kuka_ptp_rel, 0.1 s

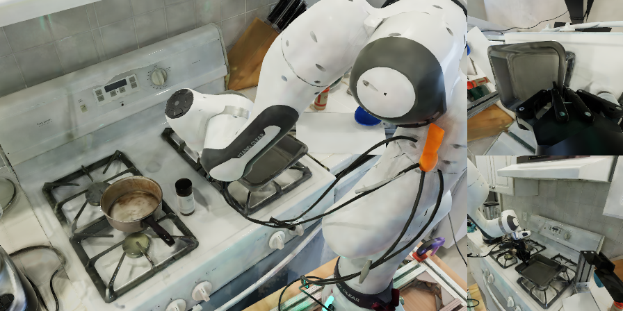R joints -4 -9 30 -150 -32 133 38, 395 91 98, 12 -43 -89, -18 88 -45, 13. Camera -271 481 884, 63 -37 -68, -51 -86 0

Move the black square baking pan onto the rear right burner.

PTP_REL {A1 0.12, A2 -0.05, A3 -0.06, A4 -0.08, A5 -0.03, A6 0.10, A7 0.12}
GRIP(0.0)
